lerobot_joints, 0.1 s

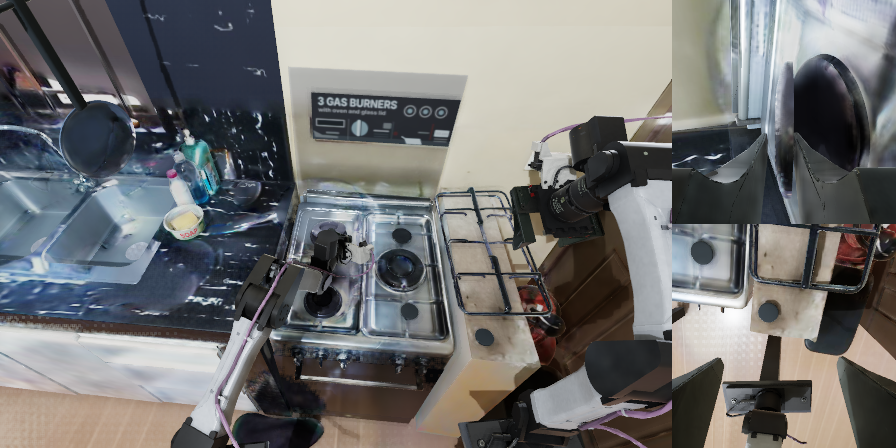R joints -11 86 109 -88 -4 -9, 273 -354 306, 43 0 -90, -1 -100 -1, 87. L joints -29 158 101 40 -5 79, 617 30 -21, 88 -38 -29, -33 -4 -94, 19. Camera -114 51 821, 67 -3 -74, -8 -100 -3
{"right_j1.pos": -10.8, "right_j2.pos": 86.4, "right_j3.pos": 109.3, "right_j4.pos": -87.9, "right_j5.pos": -4.4, "right_j6.pos": -8.8, "right_grip.pos": 100, "left_j1.pos": -28.8, "left_j2.pos": 157.6, "left_j3.pos": 100.5, "left_j4.pos": 40.3, "left_j5.pos": -5.2, "left_j6.pos": 78.7, "left_grip.pos": 21}

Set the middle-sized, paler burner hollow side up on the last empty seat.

{"right_j1.pos": -10.8, "right_j2.pos": 86.4, "right_j3.pos": 109.3, "right_j4.pos": -87.9, "right_j5.pos": -4.4, "right_j6.pos": -8.8, "right_grip.pos": 100, "left_j1.pos": -28.7, "left_j2.pos": 158.0, "left_j3.pos": 100.3, "left_j4.pos": 40.4, "left_j5.pos": -5.0, "left_j6.pos": 78.4, "left_grip.pos": 60}
